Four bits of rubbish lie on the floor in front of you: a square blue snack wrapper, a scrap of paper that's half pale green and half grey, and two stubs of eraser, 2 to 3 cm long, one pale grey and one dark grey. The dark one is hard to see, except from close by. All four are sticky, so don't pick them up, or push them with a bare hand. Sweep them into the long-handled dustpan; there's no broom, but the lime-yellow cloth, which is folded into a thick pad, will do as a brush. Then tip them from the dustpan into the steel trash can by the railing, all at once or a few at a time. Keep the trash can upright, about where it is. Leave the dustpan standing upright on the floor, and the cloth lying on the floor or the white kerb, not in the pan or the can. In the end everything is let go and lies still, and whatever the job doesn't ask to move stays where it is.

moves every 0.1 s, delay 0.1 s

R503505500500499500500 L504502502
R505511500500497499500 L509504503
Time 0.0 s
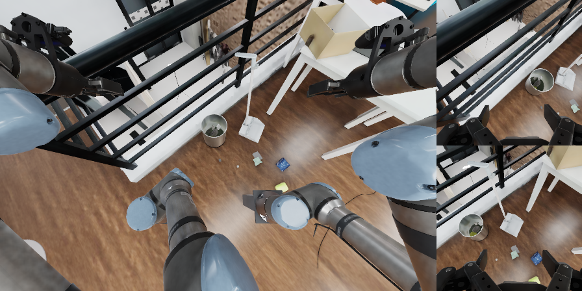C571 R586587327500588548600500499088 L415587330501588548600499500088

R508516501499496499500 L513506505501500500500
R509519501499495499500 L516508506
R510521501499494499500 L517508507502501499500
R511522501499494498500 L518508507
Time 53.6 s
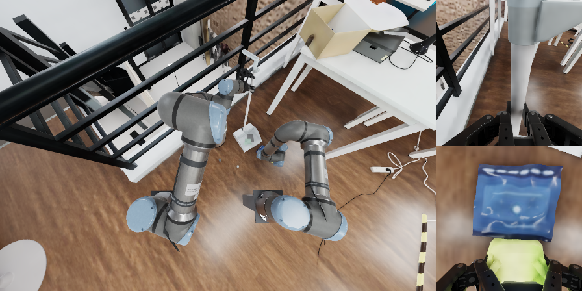C571 R633830338500600500570500572071 L562679424564556552570486430021

R481501507500511500490
R481500508500512500490
R480500509500513500490
R478500509499514500490
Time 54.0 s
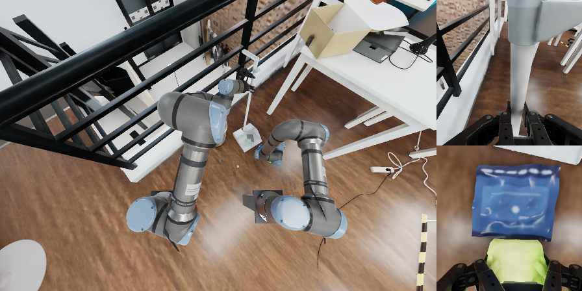C571 R628830340500600500576500565071 L562679424564556552570486430021

R481500508499512500490
R483500511499509500490
R485500513500506500490
R486500517500504500490
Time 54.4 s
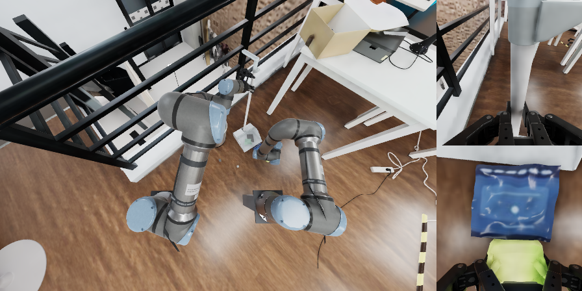C571 R624830342500600500581500558071 L562679424564556552570486430021

R486500520
R486500521
R486499522500502500490
R486499522
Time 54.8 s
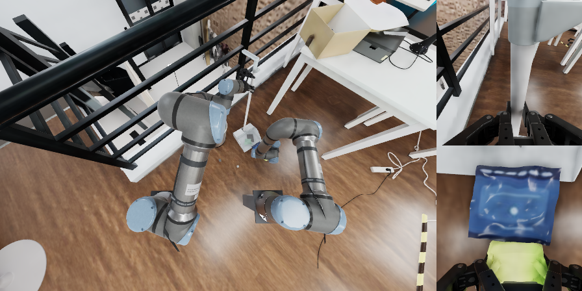C571 R620830346500600500583500556071 L562679424564556552570486430021

R487499520
R487499520
R487499520
R487499521
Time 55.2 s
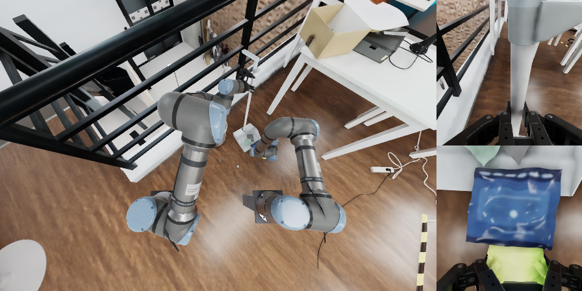C571 R617830351500600500584500555071 L562679424564556552570486430021

R487499522500501500490
R487499523
R486499523
R486499523
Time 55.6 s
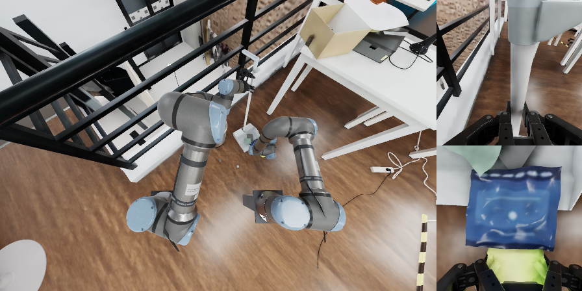C571 R614830356500600500584500554071 L562679424564556552570486430021

R486499522
R487498522
R487497522
R487495522
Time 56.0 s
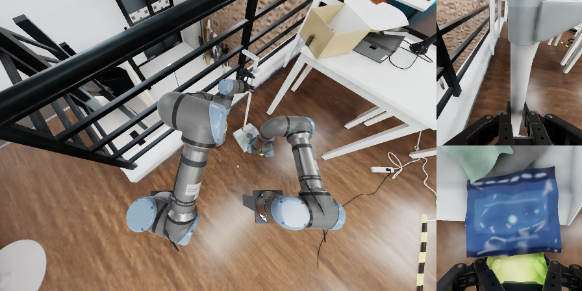C571 R611830360500600499584500554071 L562679424564556552570486430021

R487494522
R487494523
R490495519
R490495519
